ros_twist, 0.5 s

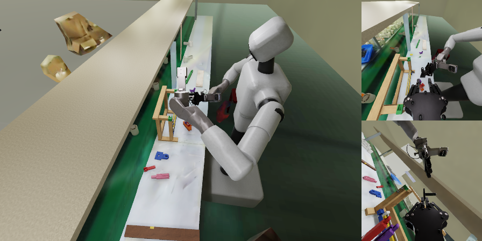R 367 -42 253, 65 67 36, 19 -60 77, 5. L 385 38 346, -1 -88 -48, -99 -5 12, 29. Camera 303 798 906, 10 -70 -71, -99 -15 0

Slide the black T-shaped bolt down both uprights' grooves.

right_twist: {linear: {x: 0.004, y: 0.054, z: 0.043}, angular: {x: -0.23, y: -0.25, z: 0.20}}
right_gripper: {position: 0.000}
left_twist: {linear: {x: 0.000, y: 0.000, z: 0.000}, angular: {x: 0.00, y: 0.00, z: 0.00}}
left_gripper: {position: 0.027}
